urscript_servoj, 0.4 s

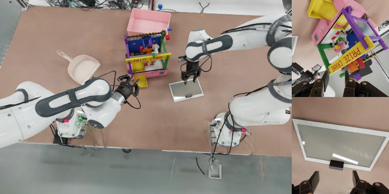R joints -8 13 42 -138 6 119 8, 256 -281 95, -54 -9 -83, 38 -91 -15, 64. L joints -29 -44 -59 -160 60 157 90, 169 87 302, 82 -37 -43, 55 72 42, 30. Camera -207 10 1090, 32 1 -95, 5 -100 1
servoj([-0.1438, 0.2336, 0.7371, -2.4041, 0.0983, 2.0696, 0.1389]) # right
rq_move(61) # right
servoj([-0.5054, -0.7683, -1.0360, -2.7987, 1.0508, 2.7390, 1.5793]) # left
rq_move(165) # left

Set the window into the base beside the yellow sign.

servoj([-0.0402, 0.4518, 0.6519, -2.2315, 0.0077, 1.8851, 0.4016]) # right
rq_move(63) # right
servoj([-0.5245, -0.7662, -1.0276, -2.8187, 1.0639, 2.7380, 1.6062]) # left
rq_move(163) # left
